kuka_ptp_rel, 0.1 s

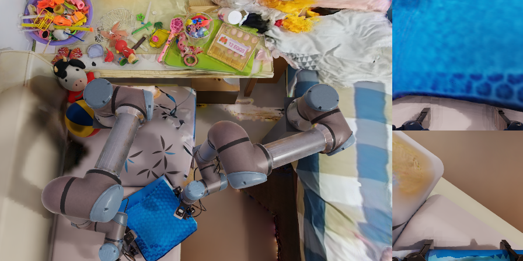R joints 202 -19 98 -186 -86 -11, -386 121 378, -17 25 -95, -82 -57 0, 88. L joints -99 -26 103 -162 -87 38, -568 366 380, 7 -6 -100, -74 -68 -1, 87. Camera -435 43 2004, 26 1 -97, 2 -100 0

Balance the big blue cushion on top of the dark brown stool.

R: PTP_REL {A1 0.01, A2 0.03, A3 -0.18, A4 0.16, A5 -0.02, A6 0.01}
L: PTP_REL {A1 0.04, A2 -0.01, A3 0.08, A4 -0.09, A5 0.00, A6 0.04}
L: GRIP(87.3)
